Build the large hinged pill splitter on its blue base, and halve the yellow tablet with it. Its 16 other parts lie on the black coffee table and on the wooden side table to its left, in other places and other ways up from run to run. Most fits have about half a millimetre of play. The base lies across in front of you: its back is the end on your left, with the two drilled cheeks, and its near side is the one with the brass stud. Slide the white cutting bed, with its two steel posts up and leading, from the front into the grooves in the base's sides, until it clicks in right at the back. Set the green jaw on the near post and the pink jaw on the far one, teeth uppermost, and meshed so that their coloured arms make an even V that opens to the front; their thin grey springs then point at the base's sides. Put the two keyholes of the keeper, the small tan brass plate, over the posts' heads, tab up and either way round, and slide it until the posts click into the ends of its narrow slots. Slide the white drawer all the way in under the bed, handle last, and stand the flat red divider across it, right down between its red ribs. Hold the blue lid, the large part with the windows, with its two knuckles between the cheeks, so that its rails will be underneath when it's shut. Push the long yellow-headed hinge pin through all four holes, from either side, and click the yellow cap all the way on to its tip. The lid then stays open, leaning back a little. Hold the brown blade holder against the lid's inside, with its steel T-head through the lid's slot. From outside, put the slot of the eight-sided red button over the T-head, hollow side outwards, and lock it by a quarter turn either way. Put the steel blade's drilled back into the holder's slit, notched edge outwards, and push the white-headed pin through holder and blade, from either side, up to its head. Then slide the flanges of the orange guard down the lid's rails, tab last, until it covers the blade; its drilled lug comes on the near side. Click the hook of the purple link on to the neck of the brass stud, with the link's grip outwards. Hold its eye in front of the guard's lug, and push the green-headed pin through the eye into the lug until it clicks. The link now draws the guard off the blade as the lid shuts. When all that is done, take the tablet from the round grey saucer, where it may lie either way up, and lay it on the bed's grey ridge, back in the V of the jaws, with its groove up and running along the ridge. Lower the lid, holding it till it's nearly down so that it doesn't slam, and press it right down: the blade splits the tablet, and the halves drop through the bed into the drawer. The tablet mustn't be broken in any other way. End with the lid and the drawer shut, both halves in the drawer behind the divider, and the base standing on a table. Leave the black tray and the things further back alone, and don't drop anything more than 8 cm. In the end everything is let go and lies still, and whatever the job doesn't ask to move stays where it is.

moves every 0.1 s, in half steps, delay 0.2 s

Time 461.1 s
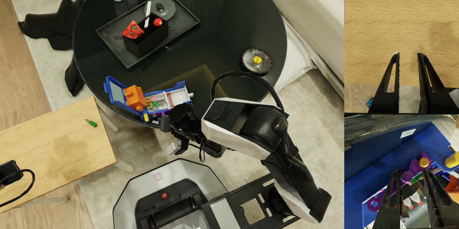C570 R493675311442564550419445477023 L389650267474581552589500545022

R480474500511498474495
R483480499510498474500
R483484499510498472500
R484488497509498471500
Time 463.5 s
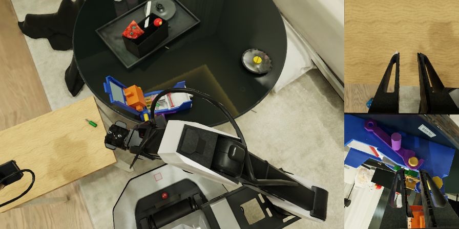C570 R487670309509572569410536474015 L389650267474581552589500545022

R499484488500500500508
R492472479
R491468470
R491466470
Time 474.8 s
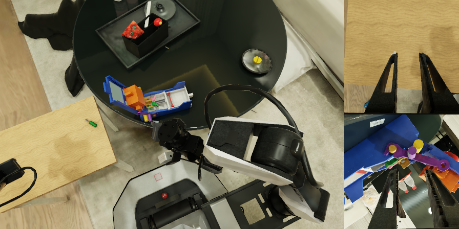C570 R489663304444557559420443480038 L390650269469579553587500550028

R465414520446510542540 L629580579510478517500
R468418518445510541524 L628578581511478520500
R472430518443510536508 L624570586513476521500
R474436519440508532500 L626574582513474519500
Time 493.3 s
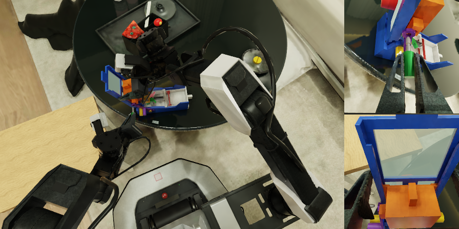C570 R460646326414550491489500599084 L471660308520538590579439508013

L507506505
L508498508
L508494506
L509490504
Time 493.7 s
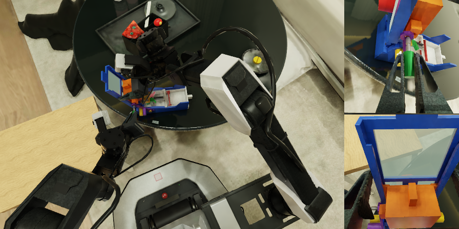C570 R460646326414550491489500599084 L472660309518539590581442509013

L511490505
L510494507
L500500500500500500490
L500500500
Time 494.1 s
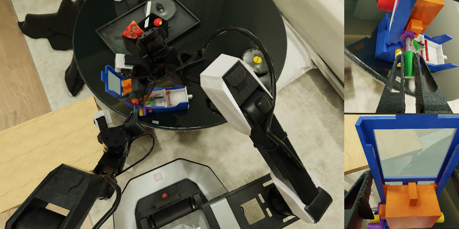C570 R460646326414550491489500599084 L472660309517540590581443510013

hold
hold
hold
hold
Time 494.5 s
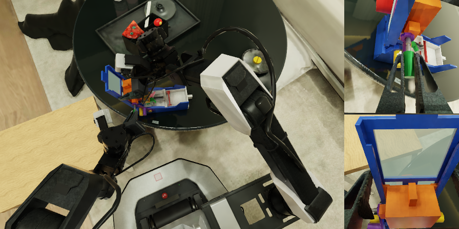C570 R460645327414550491489500599084 L472659310517540590581442510013

L501496503
L500492504499502502490
L499490506
L500492504
L506492501
L513492499503502499490
L511492500
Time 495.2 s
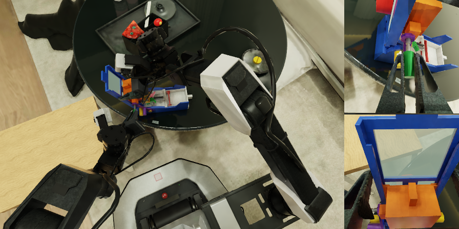C570 R460645327414550491489500599084 L472659310517541590582443510013

L506492501
L500494500
L496500500
L494504499498500499490
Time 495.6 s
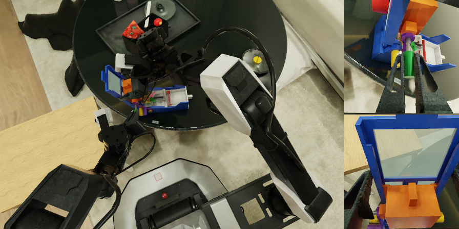C570 R460645327414550491489500599084 L473659310518540590582443509013

L496504500
L499500502
L508498501
L508496501
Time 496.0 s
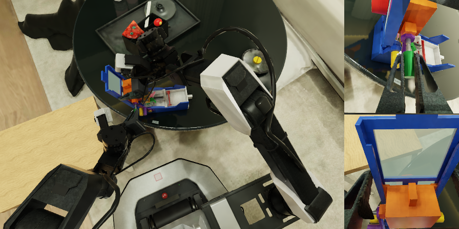C570 R460645327414550491489500599084 L473659310519540590581442509013

L501494503502500501490
L495492507
L495494507
L499498508
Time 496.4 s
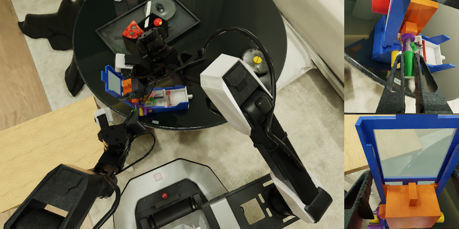C570 R460645327414550491489500599084 L473659310518540590582443509013

L499502513
L499504513
L498502514
L498502514
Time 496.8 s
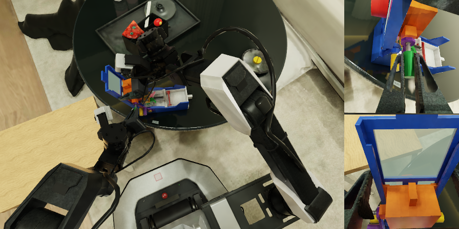C570 R460646327414550491489500599084 L473659312518540590581442509013

L499502513
L498496510
L496492509
L496488509
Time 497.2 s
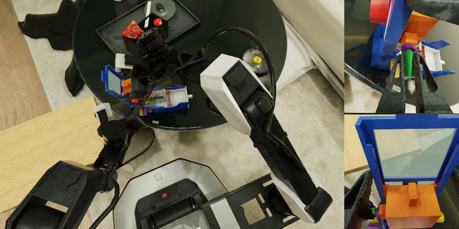C570 R460646327414550491489500599084 L473659314518539590581442509013

L497490507
L498494505
L499496502
L503500499
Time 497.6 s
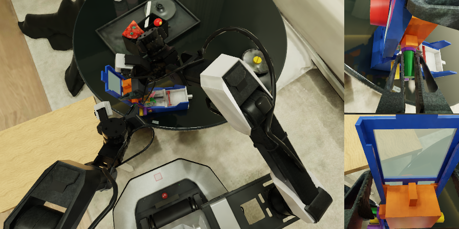C570 R460646327414550491489500599084 L472659315519541589582443509013

L506504496
L507506494
L506506496
L506506496
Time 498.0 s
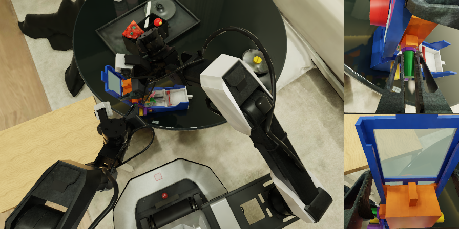C570 R460646327414550491489500599084 L472659315518539590581443508013

L505504498
L505504498
L505504498
L505502498
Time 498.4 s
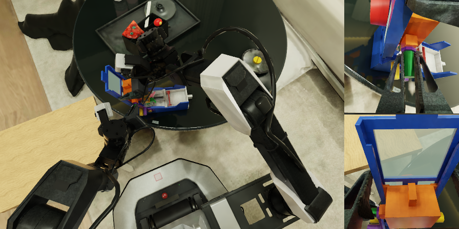C570 R460646327414550491489500599084 L473659315518539590581443509013

L503502497
L505502498
L503502497
L503502497
L503502499
L503502499
L503502499
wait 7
R500502500500500500518 L497496503499500502514
R501504498500500500518 L490490507499500502508
R501504498500500500512 L488490508502498501505
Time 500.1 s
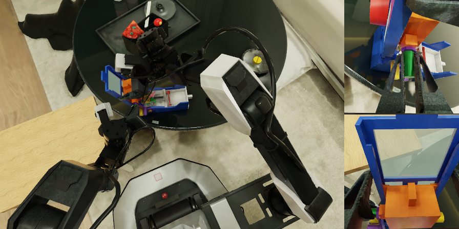C570 R460646326414550491489500599086 L473659314518539590582443509014

L480484511504494500500
L481480498504494500500
L483478488505494498500
L482478486504494500500
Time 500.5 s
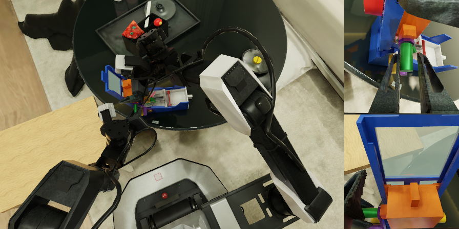C570 R460646326414550490489500599100 L475661313520542589582443508021

L484476493506494501500
L485476495506494501500
L482478496504492500500
L480476496504492500500
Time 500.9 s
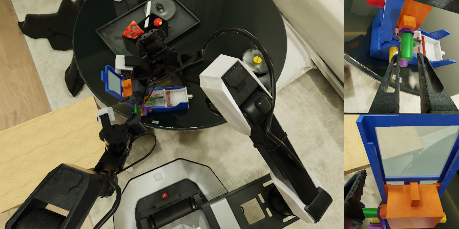C570 R460646326414550490489500599100 L475660310521542588582443507021

L481474494507494499500
L481476494507494499500
L483480499504494500500
L484482506504494500500
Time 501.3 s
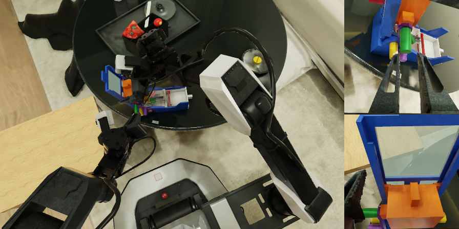C570 R460646326414550490489500599100 L474659307521542589582443507021

L483480510504492500500
L483482510504492500500
L483482510506494501500
L483482510506494501500
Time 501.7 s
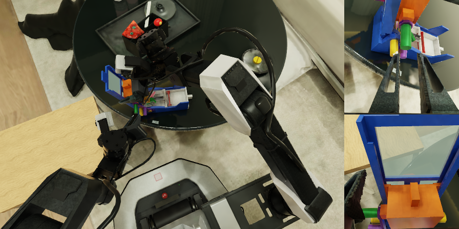C570 R460646326414550490489500599100 L474659306521542588582443508021

L486486507504494500500
L489492504
L495496502
L497498501
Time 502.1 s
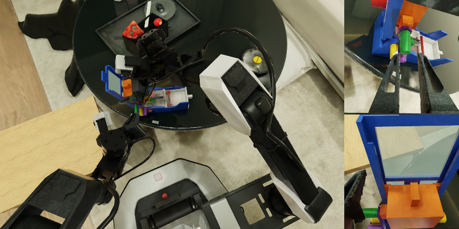C570 R460646326414550490489500599100 L473657307519540590582443508021

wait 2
R500498504
R500498509
R518482508
R536472507
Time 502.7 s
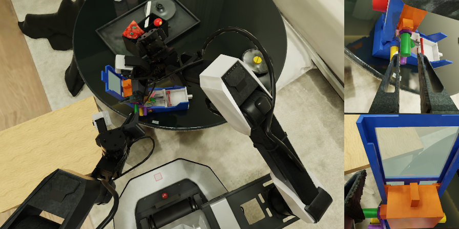C570 R460646326414550490489500599100 L473657307518540590582443509021

R536474507
R524472506
R517484501
R515490500
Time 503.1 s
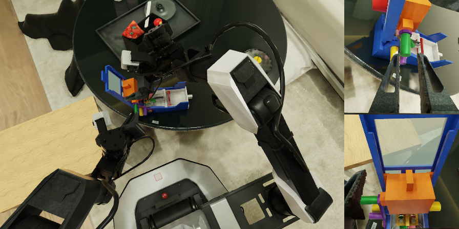C570 R465643328414551491489500599100 L473657307518540590582443509021

R513490499
R514488502
R512490503
R506494501
